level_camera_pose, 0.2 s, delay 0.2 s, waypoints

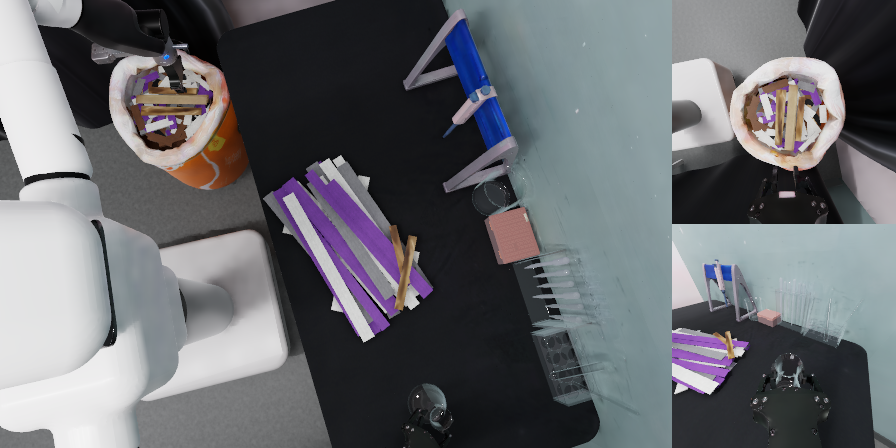R 202 1014 -223, 62 26 74, 77 0 -64, 39. L -400 1184 568, -3 100 -2, -7 2 100, 29. Camera 1154, 0 99 16, 100 0 0
R551754194562526574577500436039 L400796392497600498493502600029

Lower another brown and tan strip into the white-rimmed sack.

R551754194562526574577500436000 L414787380497600496480503598029
